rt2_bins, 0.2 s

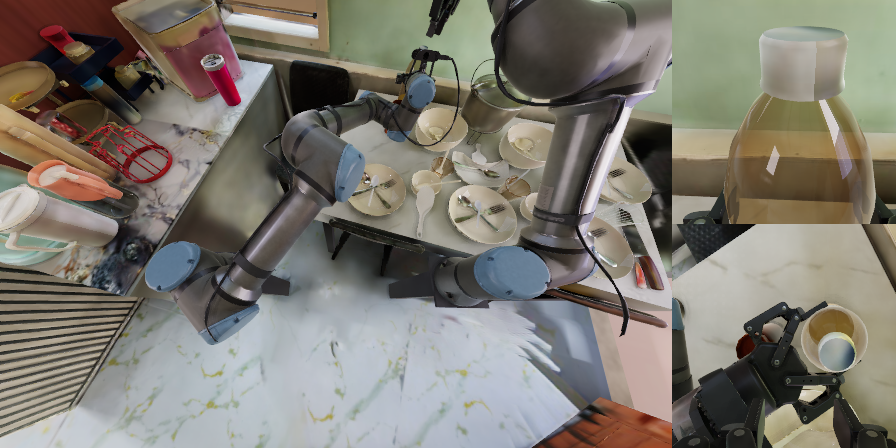R 740 -293 322, -13 12 -98, 71 -69 -18, 48. L 787 -290 162, 91 -19 -36, -21 -98 0, 76. Camera -70 3 648, 38 2 -92, 2 -100 -1

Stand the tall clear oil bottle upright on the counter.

0 121 131 128 133 134 129 22 127 137 129 128 128 128 65
